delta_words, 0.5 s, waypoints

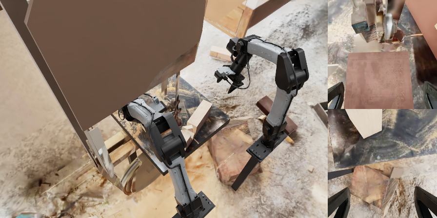R 293 899 787, -37 90 -23, -53 -1 85, 79. L -36 941 612, 50 79 35, 58 -1 -81, 97. Camera 1015, 0 81 59, 100 0 0

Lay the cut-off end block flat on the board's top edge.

R up 4 away 2 tipaway 1 cw 1 open 1 L left 2 away 1 tipaway 0 open 1
